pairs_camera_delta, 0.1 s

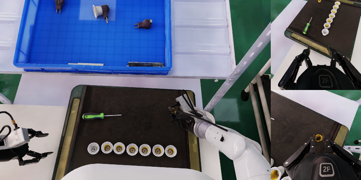R 166 88 1040, -30 -18 94, 88 -42 20, 23. L -322 201 877, 61 7 79, 38 85 -36, 65. Camera 1033, 0 -43 -90

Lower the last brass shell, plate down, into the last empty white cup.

R: position x=-14 y=+4 z=-16 rotation rx=-0.1 ry=+0.2 rz=-0.6 grip=-12 | L: position x=+0 y=+0 z=+0 grip=+1
